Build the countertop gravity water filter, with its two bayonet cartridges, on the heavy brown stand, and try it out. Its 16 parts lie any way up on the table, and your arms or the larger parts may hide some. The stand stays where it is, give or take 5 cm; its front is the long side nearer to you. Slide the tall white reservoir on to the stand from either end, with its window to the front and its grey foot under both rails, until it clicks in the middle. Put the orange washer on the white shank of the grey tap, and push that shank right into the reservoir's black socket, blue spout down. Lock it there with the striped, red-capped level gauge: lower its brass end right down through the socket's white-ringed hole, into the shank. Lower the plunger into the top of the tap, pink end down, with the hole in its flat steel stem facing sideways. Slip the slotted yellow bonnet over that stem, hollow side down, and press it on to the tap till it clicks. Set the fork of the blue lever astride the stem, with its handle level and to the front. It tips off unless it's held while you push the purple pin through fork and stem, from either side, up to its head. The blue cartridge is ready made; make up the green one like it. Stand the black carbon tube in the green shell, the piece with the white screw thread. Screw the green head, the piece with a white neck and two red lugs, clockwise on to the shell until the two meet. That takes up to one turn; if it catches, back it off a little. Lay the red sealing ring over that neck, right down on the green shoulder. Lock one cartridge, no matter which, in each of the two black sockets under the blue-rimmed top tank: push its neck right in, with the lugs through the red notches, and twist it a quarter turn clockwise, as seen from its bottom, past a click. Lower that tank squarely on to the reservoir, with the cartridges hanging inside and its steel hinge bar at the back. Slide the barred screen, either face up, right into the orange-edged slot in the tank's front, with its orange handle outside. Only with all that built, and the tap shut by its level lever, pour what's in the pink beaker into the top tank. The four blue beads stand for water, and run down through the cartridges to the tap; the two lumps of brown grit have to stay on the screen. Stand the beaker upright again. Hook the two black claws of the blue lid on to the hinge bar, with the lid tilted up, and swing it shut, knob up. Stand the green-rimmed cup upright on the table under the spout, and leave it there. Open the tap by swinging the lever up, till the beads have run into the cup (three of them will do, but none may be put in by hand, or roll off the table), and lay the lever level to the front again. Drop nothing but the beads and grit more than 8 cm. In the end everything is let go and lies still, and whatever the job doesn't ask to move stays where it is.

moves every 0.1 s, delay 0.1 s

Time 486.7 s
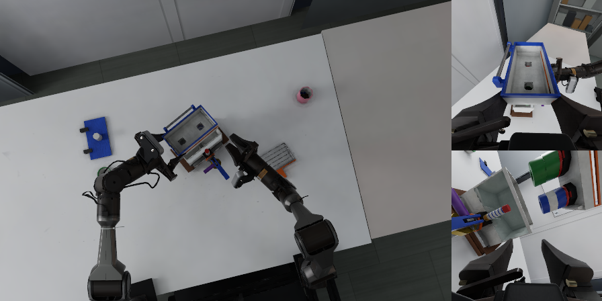C581 R504831312428511569521409536056 L466797303566554552565493425076

R498503499 L502509505503499501490
R498503499 L501509505503499501490
R498504499 L502507504503499500490
R498504499 L502508504503500500490
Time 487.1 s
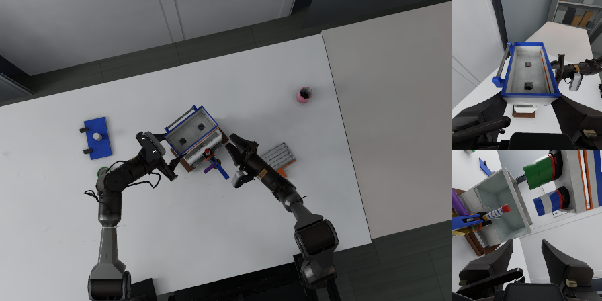C581 R504831312428511569521409536056 L466800304566554552564496423076

R498503499 L502506504
R498503499 L501502504
R498504499 L501501504
R498504499 L501501504
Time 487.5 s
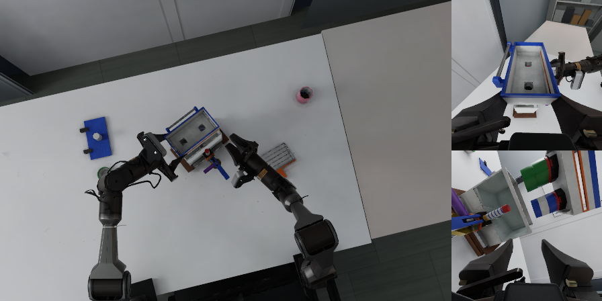C581 R504831312428511569521409536056 L466802304566554552563498422076

R498503499 L501501504
R499504499 L501501504
R499504499 L500501504
R498503499 L501501503
R498504499
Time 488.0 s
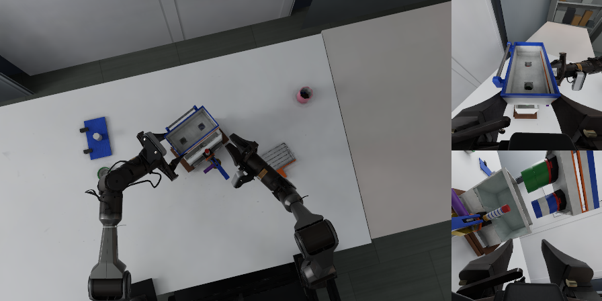C581 R504831312428511569521409536056 L466802304566553553564498423076

R498504499
R498504499
R498504499
R499504499
R499503500
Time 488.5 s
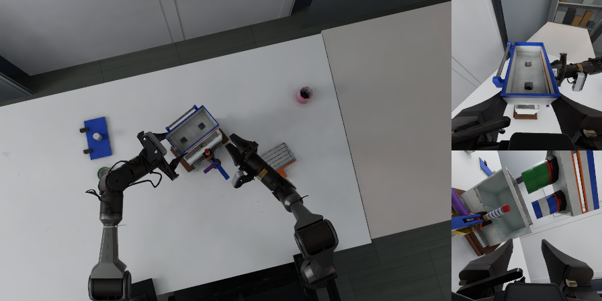C581 R504831312428511569520409536056 L466802305566553554564498423076

R499502500
R499502499
R499502499
R499502499
R499502499
R499502499
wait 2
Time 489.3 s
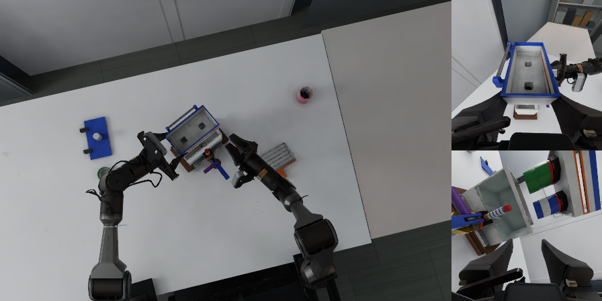C581 R504832312428511568519409536056 L467802305566553554564498423076

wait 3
L500502500
L501503501501500500490
L502506502502500500490
L504508503503501500490
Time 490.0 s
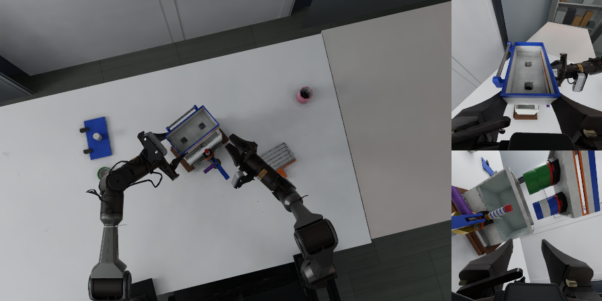C581 R503832312428512568519408536056 L467803305566553554564498423076

L503513503
L502516502
L501520501
L501522501
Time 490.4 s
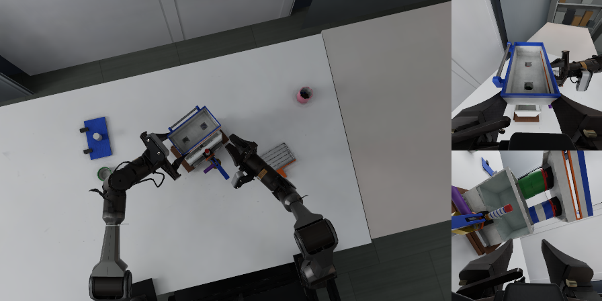C581 R503832312428512568519408536056 L468807305566551555564500423076

L501522501
L501521500
L501515500
L501512499
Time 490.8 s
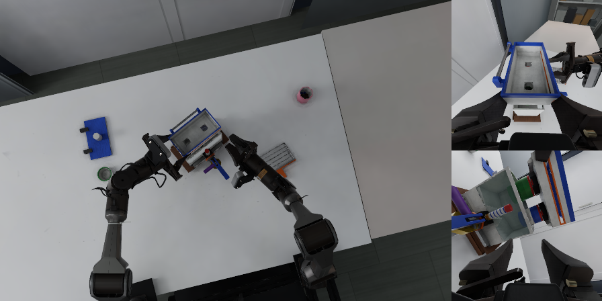C581 R503832312428512568519408536056 L468815306566551555564500423076

L501509499
L501509499
L502507499
L502507498
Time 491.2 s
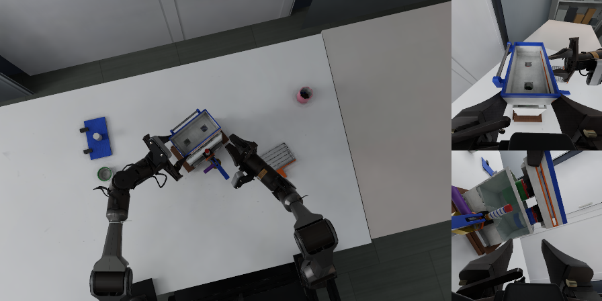C581 R503832312428512568519408536056 L467818306566551555564500423076

L502508498
L502509498
L502506498
L502503497
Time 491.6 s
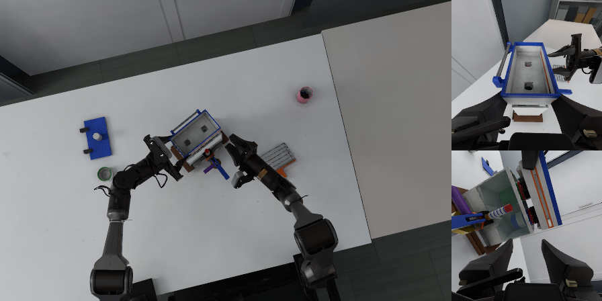C581 R503832312428512568519408536056 L467821306565551556565501424076

L502500497
L503499497
L502499497
L502499497
L502499497
L502499497
L502499497
L502499498
L502499498
L501499498
L501499498
L502499498
L501499498
L501499498
L502499498
L502499498
L501499498
L502501498
L502502497
L502503497
